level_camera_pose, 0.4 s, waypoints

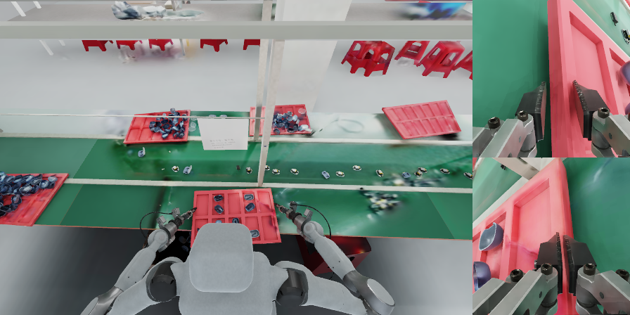R 236 1196 551, -51 50 70, 71 71 1, 7. L -283 1196 520, 46 50 73, 71 -71 4, 23. Camera 1231, -1 79 62, 100 1 0
R559799388449550570571571501007 L429799380546550573571429504023

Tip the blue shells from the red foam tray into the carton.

R565798387456550575570571494031 L433796393551551570572431497000
